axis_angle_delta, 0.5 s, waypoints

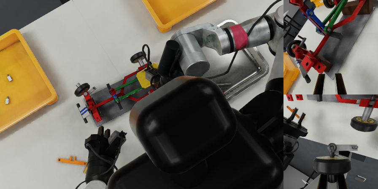R 179 -74 218, -31 43 -85, -5 -90 -44, 14. L 234 124 84, 72 -45 -53, -70 -47 -54, 16. Camera 89 63 1285, 15 -9 -98, -53 -85 0

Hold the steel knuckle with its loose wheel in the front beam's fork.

right position: -0.2 -6.9 6.6; rotation: -0.42 -0.01 -0.91 14.2; gripper: 0.0
left position: 0.0 0.0 0.0; gripper: 1.5
